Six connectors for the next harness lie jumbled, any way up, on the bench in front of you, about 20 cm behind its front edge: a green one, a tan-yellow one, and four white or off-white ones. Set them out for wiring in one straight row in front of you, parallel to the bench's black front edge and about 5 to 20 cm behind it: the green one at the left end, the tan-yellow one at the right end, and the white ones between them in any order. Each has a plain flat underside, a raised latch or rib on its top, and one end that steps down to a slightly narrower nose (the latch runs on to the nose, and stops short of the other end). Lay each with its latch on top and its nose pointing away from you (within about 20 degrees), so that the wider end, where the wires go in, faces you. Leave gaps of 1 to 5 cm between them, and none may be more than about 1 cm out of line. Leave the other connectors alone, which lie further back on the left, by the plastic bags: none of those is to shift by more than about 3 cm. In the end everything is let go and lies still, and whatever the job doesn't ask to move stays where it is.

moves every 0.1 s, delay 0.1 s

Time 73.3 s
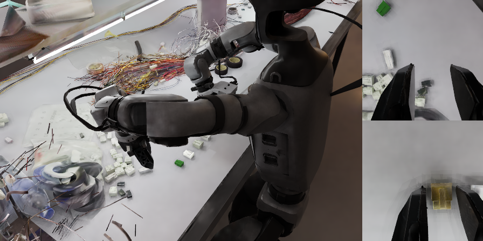C539 R530669448545587480452505412028e546605469 L487645383533594505524496403033e497581349

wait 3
R500496500
R500493500
R500483499
R500475499
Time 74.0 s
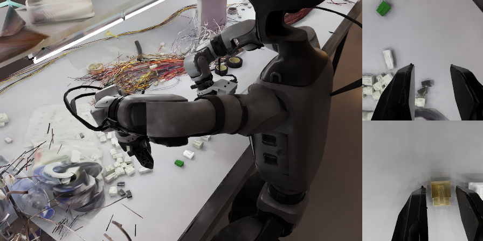C539 R530666449544588480452504413028e546602470 L487645383533594505524496403033e497581349

R500472497499508498540e504472505
R500474494497516497540e506473505
R499477491495531494538
R498478489492542493519
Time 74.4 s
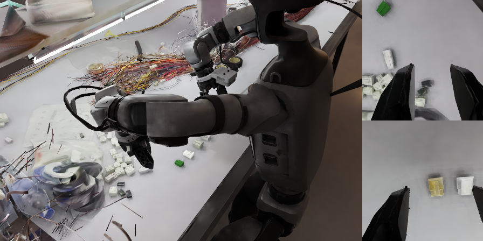C539 R529656448541587472438504422072e550593472 L487645383533594505524496403033e497581349

R495476487490551493508
R493475486489554494500
R493474485488555495500
R493474484487555496500
